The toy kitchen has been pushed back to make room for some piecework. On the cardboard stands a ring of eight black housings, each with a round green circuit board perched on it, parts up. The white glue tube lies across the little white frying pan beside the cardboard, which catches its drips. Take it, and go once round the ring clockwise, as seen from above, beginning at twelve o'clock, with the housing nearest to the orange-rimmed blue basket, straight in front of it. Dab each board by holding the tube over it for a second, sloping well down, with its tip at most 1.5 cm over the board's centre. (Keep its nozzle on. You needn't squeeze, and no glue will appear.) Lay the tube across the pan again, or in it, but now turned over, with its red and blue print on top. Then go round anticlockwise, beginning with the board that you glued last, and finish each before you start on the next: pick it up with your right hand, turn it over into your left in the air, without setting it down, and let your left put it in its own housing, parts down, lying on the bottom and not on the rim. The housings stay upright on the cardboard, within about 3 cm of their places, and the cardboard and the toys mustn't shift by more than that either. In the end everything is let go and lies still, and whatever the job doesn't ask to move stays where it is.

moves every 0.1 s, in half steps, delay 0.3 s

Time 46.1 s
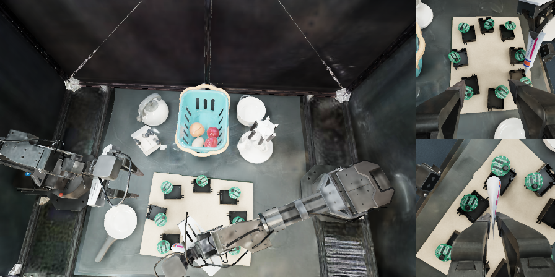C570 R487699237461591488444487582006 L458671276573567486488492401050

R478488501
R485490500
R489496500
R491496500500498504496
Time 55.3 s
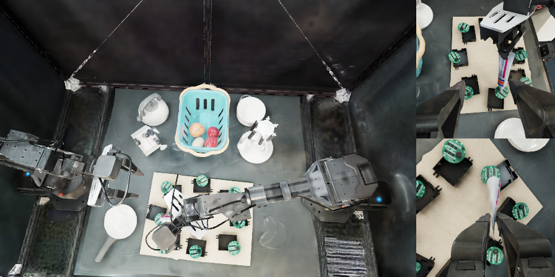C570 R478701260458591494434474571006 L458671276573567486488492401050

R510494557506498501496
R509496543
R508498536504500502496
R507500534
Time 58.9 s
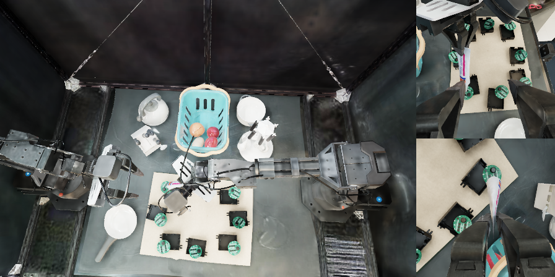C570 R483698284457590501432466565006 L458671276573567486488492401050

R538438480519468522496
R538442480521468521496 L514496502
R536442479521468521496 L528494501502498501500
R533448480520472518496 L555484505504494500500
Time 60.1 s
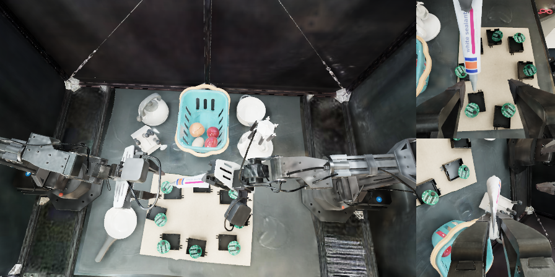C570 R500669281429571502430430516006 L474670276572569492492497400050

R500502489504494502496 L523484508502496496500
R498504490504494500496 L520484505
R500506491504494500496 L520484505
R500506489504494500496 L520484505502496496500
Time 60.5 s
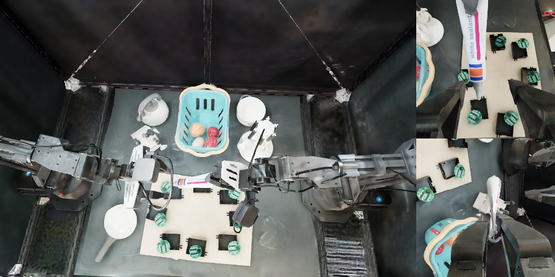C570 R502666280427568501432427510006 L479669277572569494494498400050

R499506488 L519484506502496496500
R496508489 L514484504
R495512491 L506486505
R495514491 L503488503
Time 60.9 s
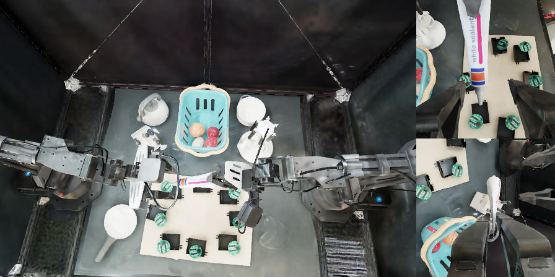C570 R503664280426567501433426507006 L482668277572569496495499400050

R494514493 L503488503
R493514490 L501488503
R493514492 L503488503
R494514495 L501490503
R495512498 L501494503
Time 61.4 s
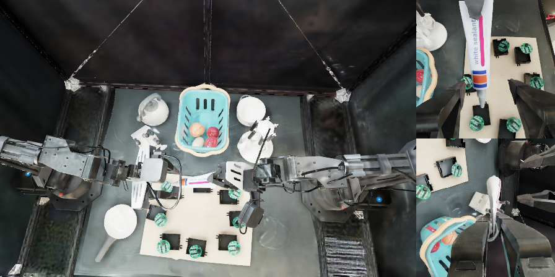C570 R503664280426567501433426507006 L483668277572569497495500400050

R497506497 L499496502
R497502497
L500494500
L499496502
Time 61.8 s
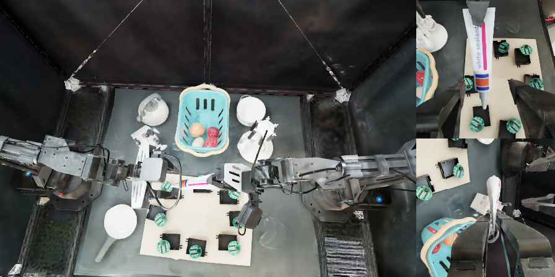C570 R503665279426568501432427506006 L483667277573569497495500400050

hold
hold
hold
hold
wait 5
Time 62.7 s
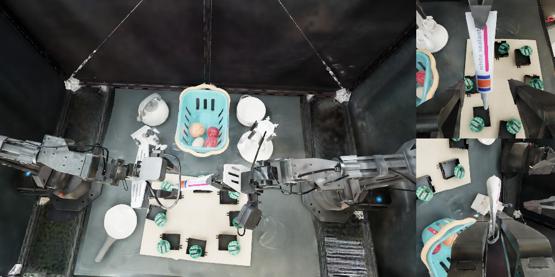C570 R502666279427568501432427506006 L483667278573568497496500400050

hold
L507508499
L513520499
L523534502497500503500
L527548503498500505500
L523546504499500506500
L518542499499500506500
L514538498499500506500
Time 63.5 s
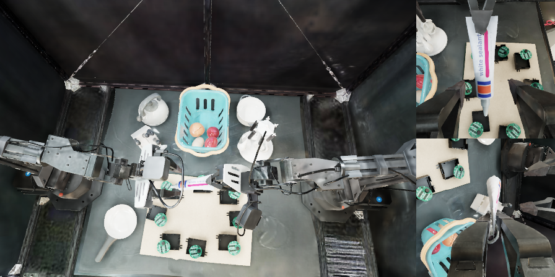C570 R502666279427568501432427506006 L486668278574567496496498400050

L512536499
L512532499
L510532498
L505526498
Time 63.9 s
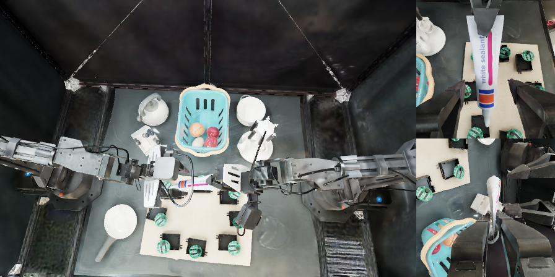C570 R502666279427568501432427506006 L490672278573568495497497400050

L505524498
L507524499
L505524498
L504520500
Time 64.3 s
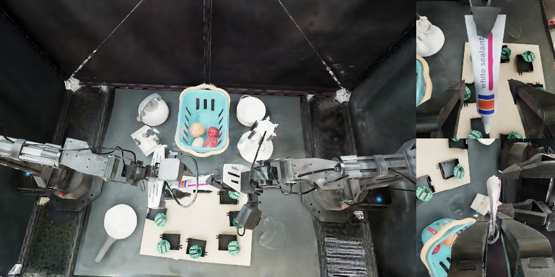C570 R502666279427568501432427506006 L492674278573568495497497400050

L503518499
L501516498
L500514500
L500514500
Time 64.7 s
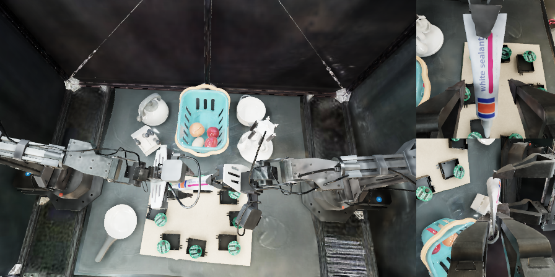C570 R502666279427568501432427506006 L493675277573568495496497400050

L500514500
L497512501
L498508499
L497506501
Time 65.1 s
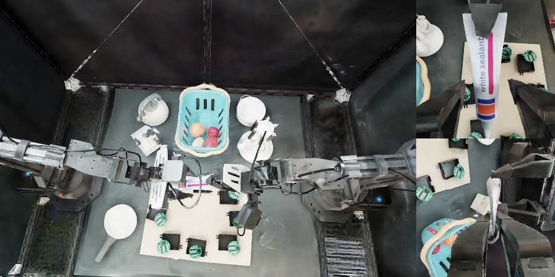C570 R502666279427568501432427506006 L493676277573569495496497400050

L498504499
hold
hold
hold
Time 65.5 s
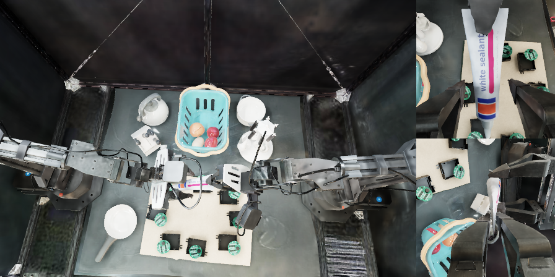C570 R502666279427568501432427506006 L493677278572569495496497400050

L500502500500502500463
L500500500500502500463
L500500500500500500477
L500498500500500500485
L500498500500500500485
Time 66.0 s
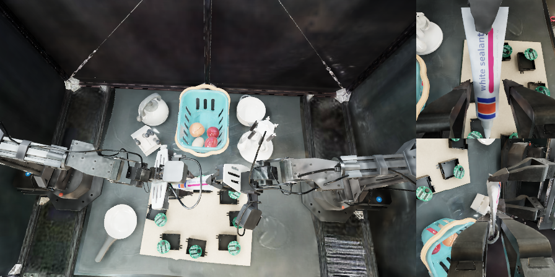C570 R502666279427568500432427506006 L493677277572569495496497400033

L500500500500500500485
hold
hold
R500500500500500500528
R500500500500500500528
R500500500500500500520
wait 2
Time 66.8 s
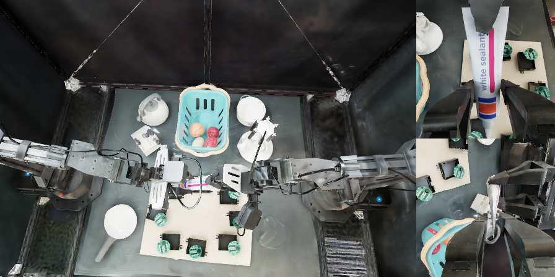C570 R502666279427568501432427506021 L493677278572569495496497400029

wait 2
R511490500
R521480503
R537480501496502498523
R549484498493506497523
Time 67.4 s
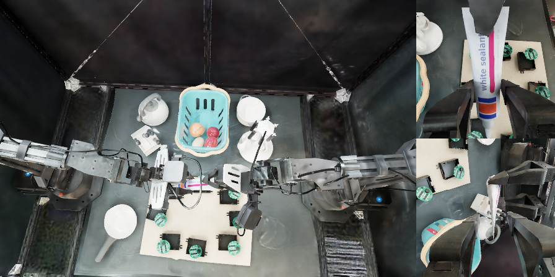C570 R502666279427568501432427506032 L493678278572569495496497400029

R543522493485512493513 L498502499504504502490
R534562487479514488500 L495502498508508501490
R522564486483510488500 L495504498507506503490
R515568485483512488500 L489506495512512503490
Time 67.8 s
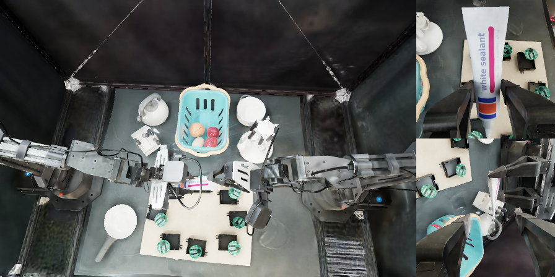C570 R508662279427568501432427510054 L492678277572569495496497400029

R512578483482516487500 L485510493515518505490
R514588482482514486500 L484506491516520503490
R515596485481516483500 L480504487518522504490
R515602485479520479500 L479500484521526503490
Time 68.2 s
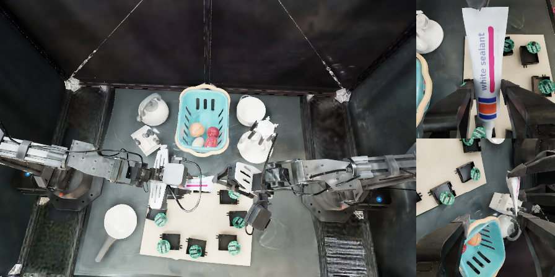C570 R511671277430571499431432525056 L491680278569572496491503400029

R514590489482516481500 L482494481517524501490
R516590489482520481500 L479494479520528500490
R517596490479526479500 L475496478522532501490
R513570490485516485500 L481500483514524502490
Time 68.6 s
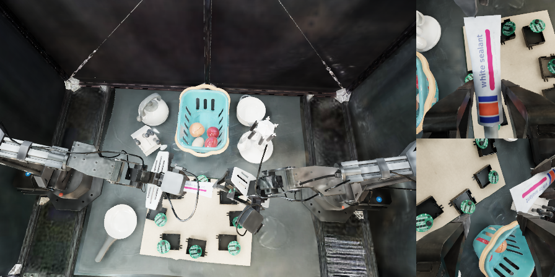C570 R512683274434575497430440540056 L487684278565576496479513403029

R512566488485516485500 L480506487515524505490
R514572484481522483500 L475510487519528506490
R514578484479528479500 L470514484523534508490
R514574484479530479500 L469514482524536506490
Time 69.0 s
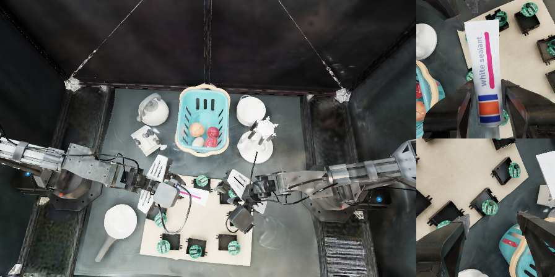C570 R513695273440580496432452555056 L484685276562578495463524410029

R515566487480530480500 L468516483523536508490
R514560489480530480500 L468514483521536507490
R513550490482530481500 L468516483521536507490
R513540490484530482500 L468514483521538507490
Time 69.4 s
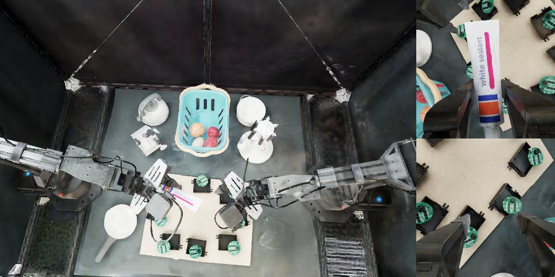C570 R514705272448585495440467573056 L479688275557582495445534424029

R510526493490522487500 L468516483521538507490
R505514494493514490500 L468516483518538508490
R502506495498506495500 L468516483518538508490
R502502495 L470514484518538508490
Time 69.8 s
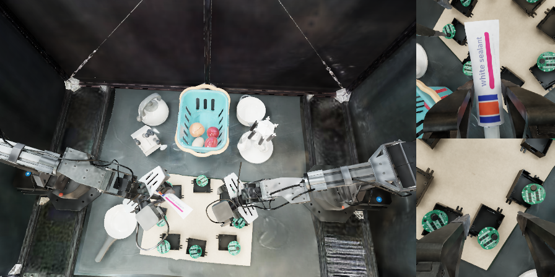C570 R515713271456590495453481586056 L474692273551586495427540444029

R502502496 L468516483516538507490
R501502494 L468518483516538507490
R500502496 L468516483516538507490
R500500496 L468518483516540507490
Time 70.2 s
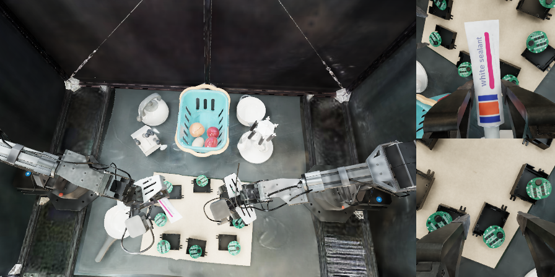C570 R516714271458591496457484589056 L469695272545589494414541469029

L468518483516540507490
L467518485516540509490
L467516485514540508490
L467518485514540508490
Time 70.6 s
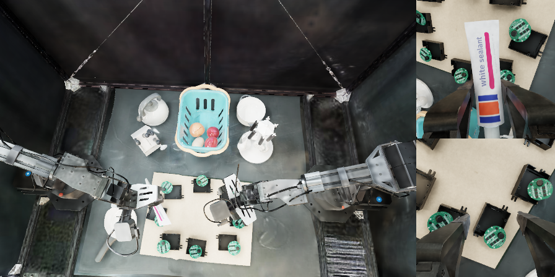C570 R516714270458591496457484589056 L465698270539592494408539495029

L468518483514540508490
L468518483511540509490
L467520485511542509490
L467520485511542509490
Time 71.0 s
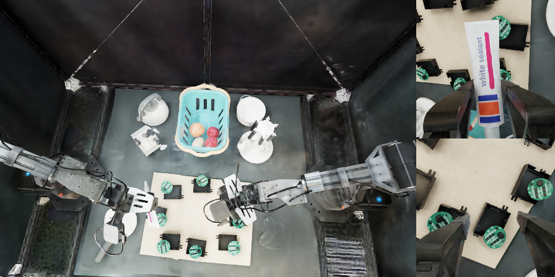C570 R516714270458591496457484589056 L460702268533594495409534523029

L467520485511542509490
L467520485511540509490
L467522485511540509490
L467524485510542511490
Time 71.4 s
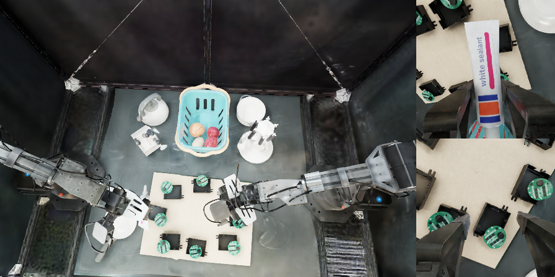C570 R516714270458591496457484589056 L455705266527596495417527548029

L467524485510542511490
L466524487510542511490
L466526487510542511490
L466524487508542512490
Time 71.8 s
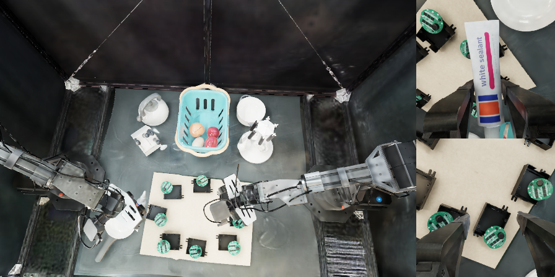C570 R516714270458591496457484589056 L451708264522597495431519570029

L464526486508542512490
L464526488508542512490
L464526486508542512490
L466526489508542512490
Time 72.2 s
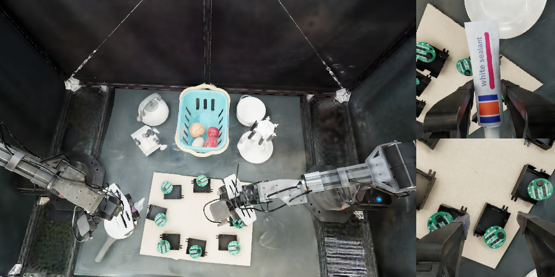C570 R516714270458591496457484589056 L447711262516599496451511587029

L466526489508544512490
L464524488507544514490
L464524488507542514490
L463526490507542514490
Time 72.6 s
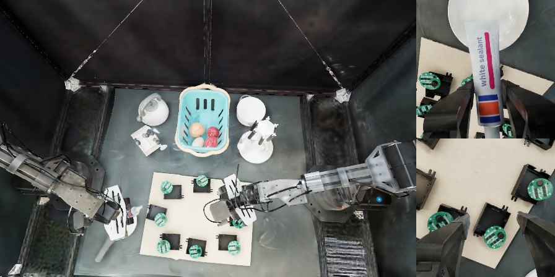C570 R516714270458591496457484589056 L442714260510599497476506597029

L465524491507542514490
L465524491505544513490
L465524491505544513490
L464524493505542513490
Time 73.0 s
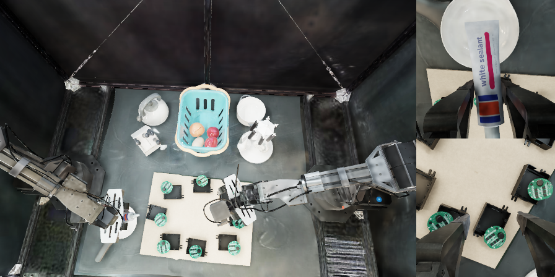C570 R516714270458591496457484589056 L438718258504600499502501600029

L468532492505538513490
L472538494504532511490
L477542496503520508490
L483538499502510505490
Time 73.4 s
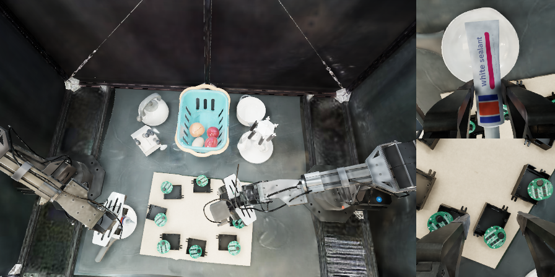C570 R516714270458591496457484589056 L433722256498600501528499596029

L487534501502506505490
L491528500502504505490
L488526501502504505490
L485520504502502505490
